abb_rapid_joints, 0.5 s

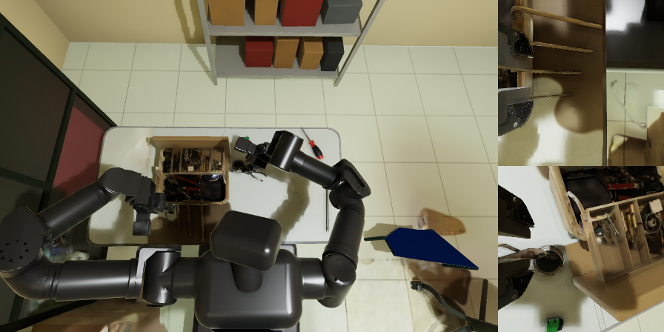R joints 115 -153 -120 -110 -50 85 19, 431 13 157, 12 41 -90, 96 -28 0, 25. L joints -5 117 -19 -132 -20 -47 -49, 215 339 198, -9 -1 -100, -2 100 -1, 21. Camera 70 6 1223, 32 -1 -95, 1 -100 1
T_ROB_R: MoveAbsJ [115.1,-152.8,-119.6,-110.5,-49.8,85.5,19.2], vmax, fine, tool0;
T_ROB_R: g_MoveTo 25.3;
T_ROB_L: MoveAbsJ [-5.4,117.1,-18.8,-132.4,-20.1,-47.1,-49.4], vmax, fine, tool0;
T_ROB_L: g_MoveTo 20.8;

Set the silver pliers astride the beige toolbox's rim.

T_ROB_R: MoveAbsJ [110.0,-161.5,-111.8,-97.2,-59.6,89.4,5.6], vmax, fine, tool0;
T_ROB_R: g_MoveTo 39.7;
T_ROB_L: g_MoveTo 21.7;
